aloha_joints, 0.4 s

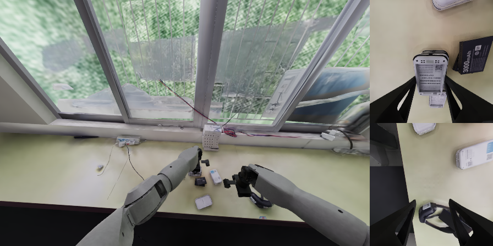R joints -20 -52 51 101 30 -38 71, 449 -262 130, 0 0 -100, 100 0 0, 71. L joints 42 5 -61 -43 -35 32 65, 631 -12 43, 0 0 -100, -100 1 0, 59. Torso joints -132. Base. Camera 156 59 905, 77 1 -64, 0 -100 0
[0.737, 0.095, -1.067, -0.757, -0.615, 0.554, 1.143, 0.66, -0.347, -0.908, 0.886, 1.758, 0.522, -0.663, 1.247, 0.79, -0.132, 0.000, 0.000, 0.000]

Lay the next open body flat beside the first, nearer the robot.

[0.726, 0.147, -1.077, -0.887, -0.617, 0.597, 1.195, 0.54, -0.347, -0.908, 0.886, 1.758, 0.522, -0.663, 1.247, 0.80, -0.132, 0.000, 0.000, 0.000]
